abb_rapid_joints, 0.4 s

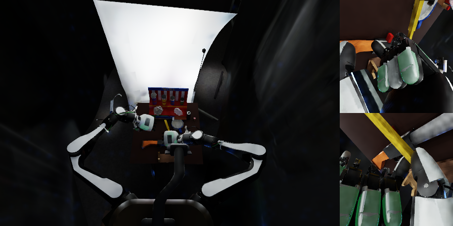R joints -24 -57 45 -102 19 -7, 348 -47 72, -25 2 -97, -12 -99 1, 9, tips 48 86 63, 47 52 70, 21 76 6, 35 74 -11, 48 72 -25. L joints 13 -64 80 116 -62 -13, 425 133 89, -27 8 -96, 2 -100 -8, 29, tips 31 -97 73, 31 -41 76, 20 -73 13, 36 -71 1, 49 -73 -16. Camera -101 -20 1123, 54 0 -84, 0 -100 1
T_ROB_R: MoveAbsJ [-23.6,-56.6,45.1,-102.2,19.4,-7.5], vmax, fine, tool0;
T_ROB_R: g_MoveTo 8.7;
T_ROB_R: Set_thumb [48.1,86.3,63.1];
T_ROB_R: Set_index [47.0,52.0,70.2];
T_ROB_R: Set_middle [21.5,76.0,5.6];
T_ROB_R: Set_ring [34.6,73.5,-10.5];
T_ROB_R: Set_little [48.1,72.5,-25.0];
T_ROB_L: MoveAbsJ [13.1,-63.8,80.5,116.3,-61.8,-13.4], vmax, fine, tool0;
T_ROB_L: g_MoveTo 29.0;
T_ROB_L: Set_thumb [31.0,-96.6,72.7];
T_ROB_L: Set_index [31.5,-40.8,75.8];
T_ROB_L: Set_middle [19.9,-73.0,13.4];
T_ROB_L: Set_ring [35.8,-71.5,1.3];
T_ROB_L: Set_little [48.9,-72.9,-15.8];

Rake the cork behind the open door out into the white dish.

T_ROB_R: MoveAbsJ [-25.4,-56.1,37.1,-112.3,-1.1,6.5], vmax, fine, tool0;
T_ROB_R: g_MoveTo 0.0;
T_ROB_R: Set_thumb [48.1,86.7,63.2];
T_ROB_L: g_MoveTo 32.7;
T_ROB_L: Set_thumb [31.1,-95.9,72.6];
